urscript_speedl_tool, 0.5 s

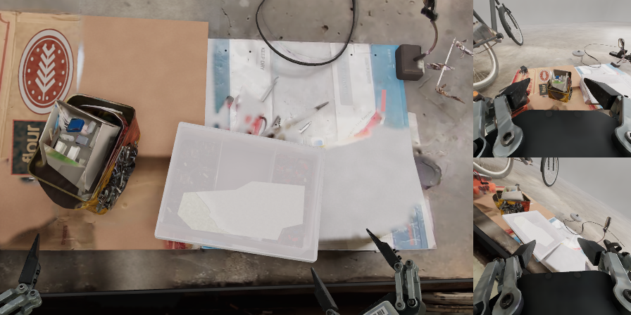R 181 661 107, -34 40 85, 75 -43 50, 83. L -220 594 119, 11 31 94, 99 2 -13, 101. Camera 849, 7 94 33, 100 -8 0

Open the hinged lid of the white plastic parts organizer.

speedl(in_tool([-0.056, -0.046, 0.020, 0.08, 0.17, -0.45]), a=5) # right
rq_move(49) # right
speedl(in_tool([0.000, 0.000, 0.000, 0.00, 0.00, 0.00]), a=5) # left
rq_move(0) # left
